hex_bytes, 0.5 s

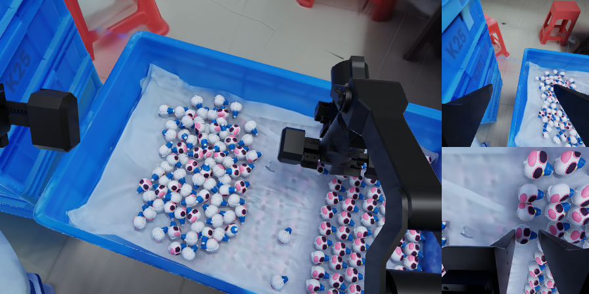R 194 650 237, -1 100 -2, 98 1 -20, 31. L -238 388 241, 12 66 74, 99 -1 -15, 86. Camera 670, 0 92 40, 100 0 0

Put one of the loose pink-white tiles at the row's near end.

7F47FC82C8037FB807AB9800800800800800800000
